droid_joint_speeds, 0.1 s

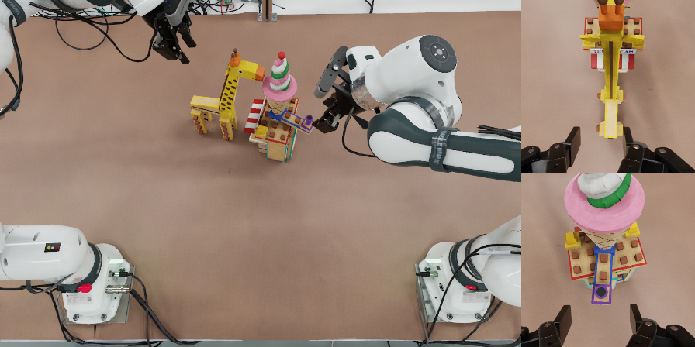R joints 42 -18 5 -145 14 152 -26, 353 -126 293, 22 37 -90, 89 -45 3, 67. L joints 1 -1 -27 -107 -19 110 86, 490 215 371, -8 -31 -95, -96 26 -1, 50. Camera -89 23 1038, 35 1 -94, 0 -100 -1

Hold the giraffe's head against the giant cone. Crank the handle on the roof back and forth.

[0.00, 0.04, 0.02, -0.01, -0.03, 0.09, 0.05, 0.26, -0.10, 0.12, -0.16, 0.52, 0.41, -0.40, -0.42, 0.45]
